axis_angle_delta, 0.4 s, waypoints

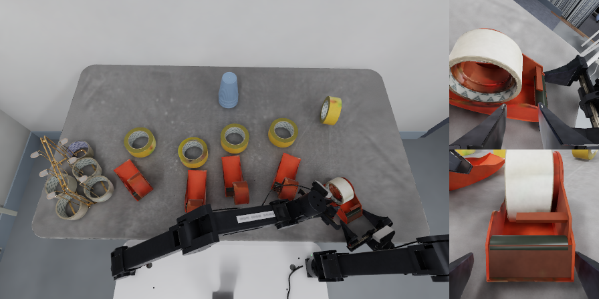R 156 -452 24, 83 45 -34, 47 -88 -2, 86. L 185 -366 84, 23 -87 -45, -79 -43 44, 27. Camera 0 1 907, 42 -1 -91, 1 -100 1

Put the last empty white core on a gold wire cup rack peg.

right position: 0.0 -0.2 0.1; rotation: 0.40 -0.92 -0.06 3.9; gripper: 5.4
left position: 0.5 0.6 0.0; rotation: -0.51 -0.54 -0.67 1.1; gripper: 2.7
